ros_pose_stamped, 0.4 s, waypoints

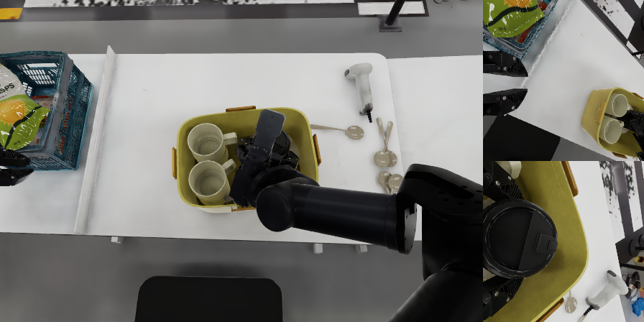R 456 -244 83, 57 -23 -78, -38 -92 -1, 90. L 361 294 242, 24 -44 -87, -88 -47 -1, 20. Camera 141 -202 845, 35 5 -94, -1 -100 -5
right_pose: {position: {x: 0.4559, y: -0.2442, z: 0.0835}, orientation: {x: 0.927, y: -0.184, z: 0.322, w: 0.060}}
right_gripper: {position: 0.0896}
left_pose: {position: {x: 0.3614, y: 0.2943, z: 0.2416}, orientation: {x: 0.827, y: -0.500, z: 0.223, w: 0.130}}
left_gripper: {position: 0.0202}

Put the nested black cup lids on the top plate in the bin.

right_pose: {position: {x: 0.4537, y: -0.2438, z: 0.0808}, orientation: {x: 0.929, y: -0.179, z: 0.318, w: 0.061}}
right_gripper: {position: 0.0966}
left_pose: {position: {x: 0.3613, y: 0.2945, z: 0.2416}, orientation: {x: 0.827, y: -0.500, z: 0.223, w: 0.129}}
left_gripper: {position: 0.0196}
